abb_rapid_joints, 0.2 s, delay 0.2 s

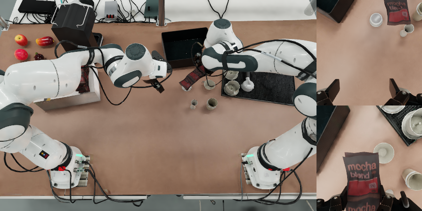R joints 31 4 3 -126 3 132 80, 453 -216 192, 0 5 -100, -75 -66 -3, 56. L joints -33 -1 -24 -127 5 140 -9, 332 47 258, 17 -17 -97, -77 -64 -3, 88. Camera -191 18 1187, 40 1 -92, 0 -100 -1
T_ROB_R: MoveAbsJ [30.5,4.2,2.5,-125.8,3.1,132.5,80.1], vmax, fine, tool0;
T_ROB_R: g_MoveTo 56.5;
T_ROB_L: MoveAbsJ [-33.2,-1.3,-23.6,-127.4,4.6,139.6,-9.2], vmax, fine, tool0;
T_ROB_L: g_MoveTo 87.8;

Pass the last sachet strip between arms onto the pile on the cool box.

T_ROB_R: MoveAbsJ [34.8,8.2,4.7,-118.3,-1.3,127.4,94.7], vmax, fine, tool0;
T_ROB_R: g_MoveTo 16.8;
T_ROB_L: MoveAbsJ [-35.3,11.0,-24.3,-117.1,8.7,138.6,-9.9], vmax, fine, tool0;
